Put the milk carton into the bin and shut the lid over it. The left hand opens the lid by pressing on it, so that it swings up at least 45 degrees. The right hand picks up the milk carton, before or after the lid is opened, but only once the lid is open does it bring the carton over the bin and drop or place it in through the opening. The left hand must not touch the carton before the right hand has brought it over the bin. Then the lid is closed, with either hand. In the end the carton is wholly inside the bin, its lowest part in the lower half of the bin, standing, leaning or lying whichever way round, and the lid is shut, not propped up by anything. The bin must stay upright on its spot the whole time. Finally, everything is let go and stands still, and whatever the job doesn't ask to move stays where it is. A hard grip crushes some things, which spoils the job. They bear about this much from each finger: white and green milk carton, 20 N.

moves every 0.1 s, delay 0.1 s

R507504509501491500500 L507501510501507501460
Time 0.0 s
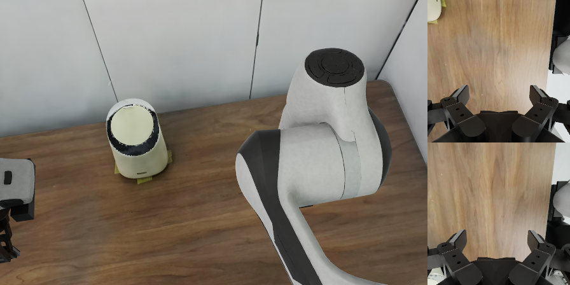C561 R535690336500600501516501401085e558626218 L414695313500600497516497401085e434626197

R515509518503481499500 L514503521502514502460
R523514528504474499500 L523506535503522504460
R525516530504471499500 L526507542504527505460
R525514531505470500500 L527506545505529505460
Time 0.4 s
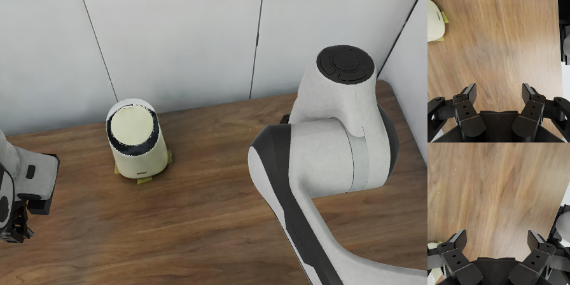C561 R540693342500600505539504408085e559625221 L419697320497600500496500400064e432624201

R526514531505470500500 L527505544504529505460
R525514531505470499500 L526505544504529505460
R525515532504469499500 L528506545504529505462
R524515532504469499500 L528506544505529505470
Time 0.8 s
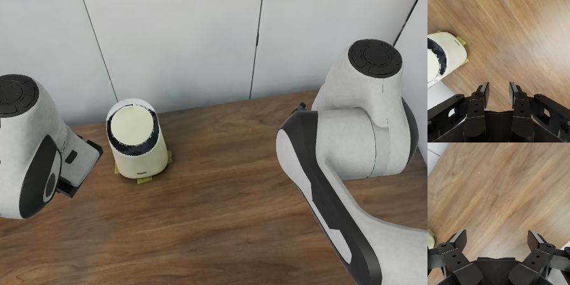C561 R550699355497599511576510435085e564622229 L430699339491599509453504412029e429619214

R526514532504470499500 L527506543505529505479
R525514531505470499500 L527505544504529505488
R524514531505470500500 L528506545504528505500
R524515531504470500500 L528507545504528505500
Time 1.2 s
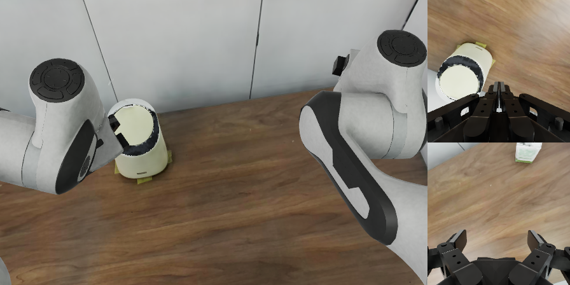C561 R561705369492598516598511482085e566620243 L442702360490597521417504445001e429618230

R524514532504470500500 L528508544505529505500
R524514533504469500500 L521515534503520503500
R524514532505469500500 L516522527502510501499
R525514532505470500500 L510528517500504501499
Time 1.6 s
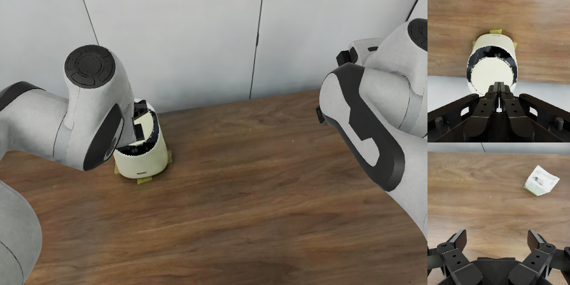C561 R570711382485598516595510528085e565619258 L452707376493595529403501476001e431618245

R524514532505470500500 L510527514
R525514532504469499500 L505515507
R524514532504469499500 L501503504
R524515532504469500500 L498497500
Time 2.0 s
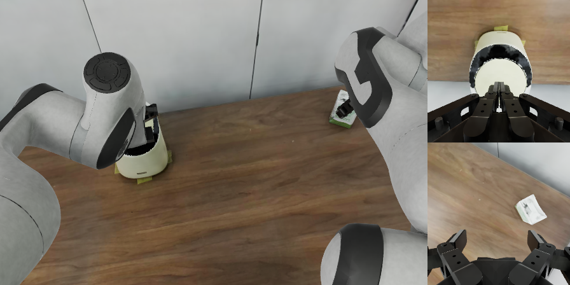C561 R580717394480597515573505568085e556621277 L456716381494595529402500479001e433620253

R525516532504469500500 L498498499
R520520528503479501500 L499501500
R514523525502489501500
R508527518501496501500
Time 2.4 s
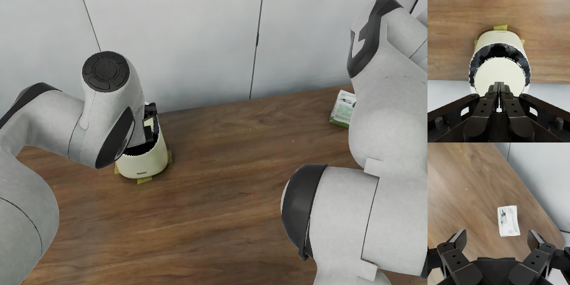C561 R589725406475596511544501590085e548630298 L455715380494595529402500478001e432620252

R506528516
R504516510
R502504505
R500496501
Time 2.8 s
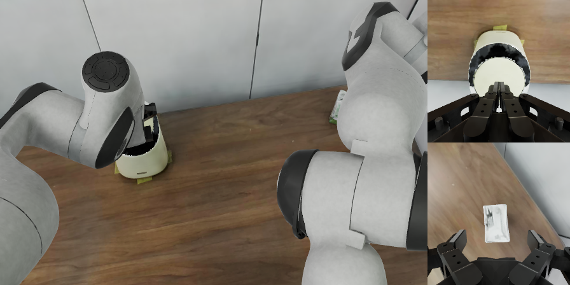C561 R591735411474596511543501590085e548636307 L455715380494595529402500478001e432620252

R500498499
R500501499
hold
hold
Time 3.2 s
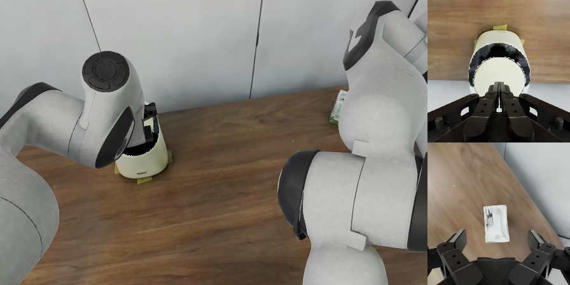C561 R591734411474596511543501590085e549636306 L455715381494595529402500478001e433620253

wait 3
R497507501500498499500 L500510500
R495513501500497499500 L500519501
R493517502500497499500 L500526502
R495516502 L500524502
R496513503 L500514501
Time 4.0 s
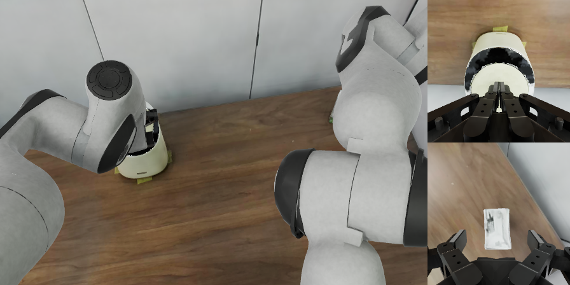C561 R589739411475596510539501592085e548637308 L455723381494596529402500479001e433621256

R497513502e508501501 L500508499
R497512502501499501460e509500500 L500504499
R498511501501499500460 L500505499
R498505500500500500460 L500506500
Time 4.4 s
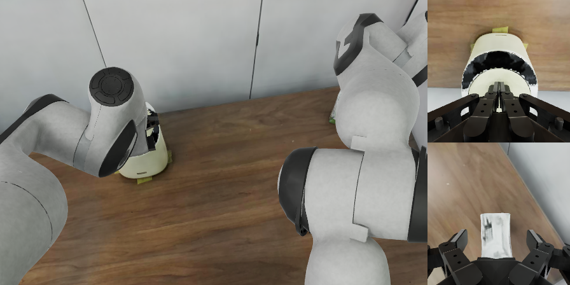C561 R587744412475596510539501592078e549639309 L455726381493595529402500479001e433621258

R498502501500500500463 L500507500
R499500501500500500472 L500507500
R501499500501500500481e508497497 L500508500
R500500499500500500490e509497496 L497498496
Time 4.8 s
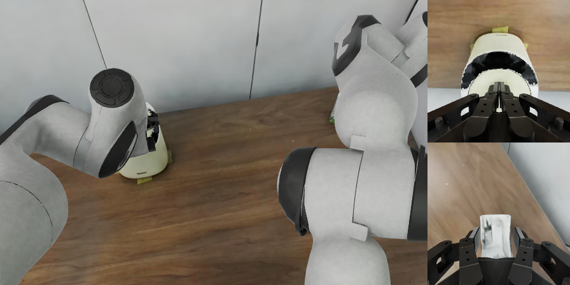C561 R587745412475596510539500592043e550639309 L455727381493595529402500479001e433621257

L494488492
L486476487
L481469484
R496490498 L470470484
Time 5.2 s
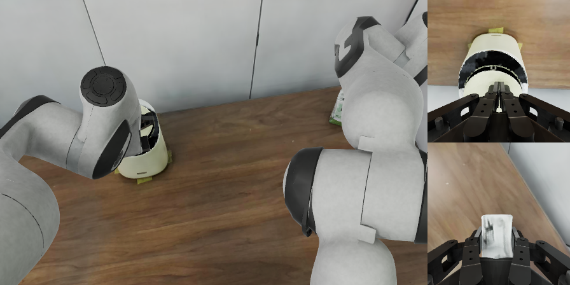C561 R587745412475596510539501592037e551638309 L453722379493595530402500478001e432620254

R493479496 L461473484
R485462492 L451477491
R480453489e504476468 L449478496
R472455485501502501500e504474460 L449484506
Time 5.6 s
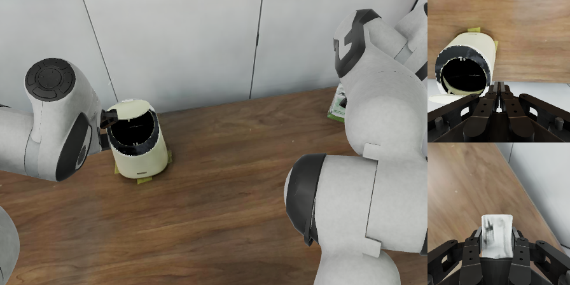C561 R583735411475596510539500592037e551633302 L434709374493595530402500478001e429618242

R467460482502504501500 L449487511
R456473477503509502500 L450488514
R449481476504513502500 L452488514
R446486473505514503500 L462490511
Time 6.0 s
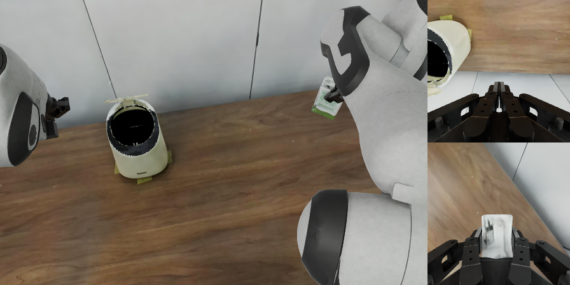C561 R570720404473595514545500589037e552624287 L414704377493595530402500478001e426618242

R447486473506514502500 L470492508
R447485473506514502500 L489497504
R446485474505514502500
R447485474505514502500 L504500499
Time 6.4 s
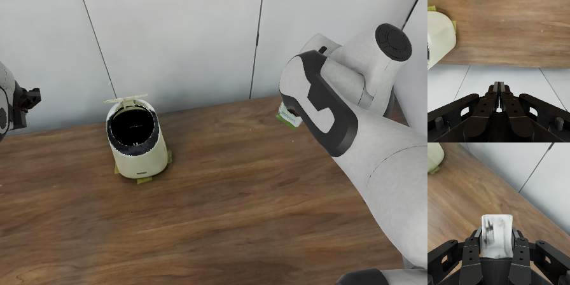C561 R545714391472592528565497576037e557618263 L401701380493595529402500478001e425618245

R448484475506514502500 L502500499
R447485474506514502500
R448486473506514502500
R449484475506514502500
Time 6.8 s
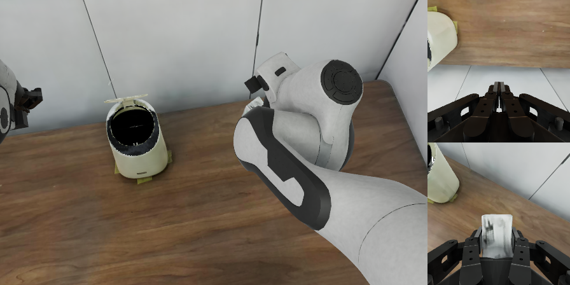C561 R522708380473588539579497561037e559618247 L401701380493595529402500478001e425618246

R448484475506514502500
R449484475505514502500
R449485476506514502500
R449484476506514502500
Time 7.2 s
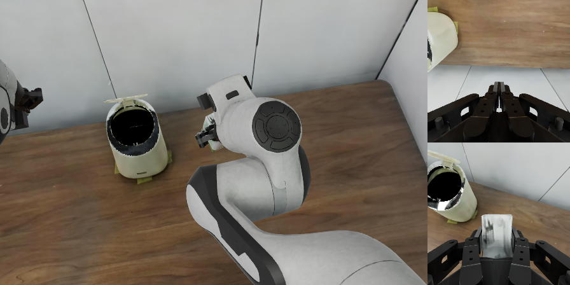C561 R500702369478584550590498543037e554620235 L402701380494595529402500478001e425618245

R449485475506515502500
R457487479505513501500
R465489484504510500500
R484494494502505500500e492503494
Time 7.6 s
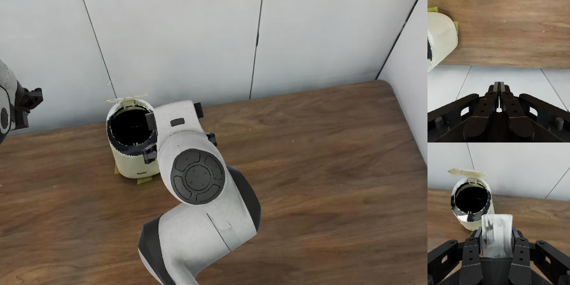C561 R480697358484579559597501526037e546623225 L402701380494595529402500478001e425618245

R497498500e499500500
R504501502
hold
R498499500
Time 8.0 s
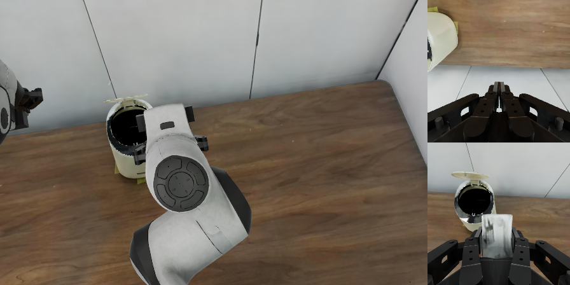C561 R478696357485579559597501523037e545624223 L402701380494595529402500478001e425618245

hold
hold
hold
hold
